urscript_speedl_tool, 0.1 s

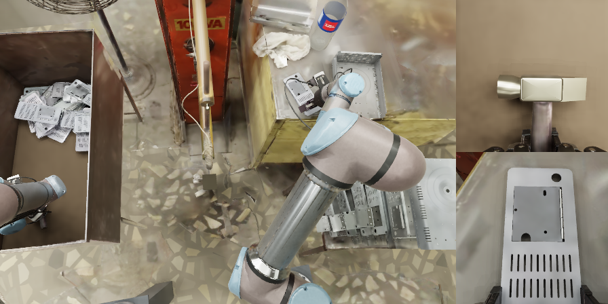R 396 1145 560, -12 96 23, 88 0 48, 78. L -682 1313 154, 5 99 -12, 93 0 36, 22. Camera 1147, 5 95 29, 100 -5 0

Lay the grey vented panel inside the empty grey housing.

speedl(in_tool([0.012, -0.004, -0.043, 0.00, -0.04, 0.00]), a=5) # right
rq_move(146) # right
speedl(in_tool([0.000, 0.000, 0.000, 0.00, 0.00, 0.00]), a=5) # left
rq_move(255) # left
